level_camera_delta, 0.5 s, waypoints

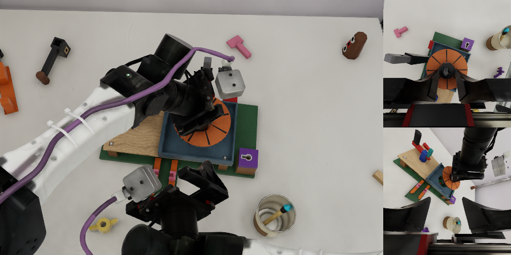R 21 677 234, -10 29 95, 72 -64 28, 89. L 53 711 379, 68 70 22, 25 6 -97, 44. Camera 863, 4 90 44, 100 -4 0

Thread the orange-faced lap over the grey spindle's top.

R500501500500500500502 L499519503499500500456
